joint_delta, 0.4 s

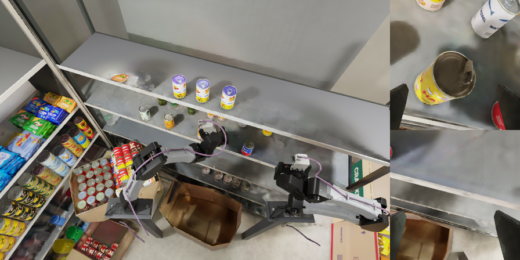R joints 71 28 33 -69 61 60, 156 -357 149, 90 -8 -43, -9 -100 0, 87. L joints -59 119 79 18 -37 -43, 361 -49 120, 90 -32 -31, -16 -87 46, 87. Camera -242 69 1100, 54 1 -84, 2 -100 0

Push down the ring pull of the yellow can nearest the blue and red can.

L514568570489508506501
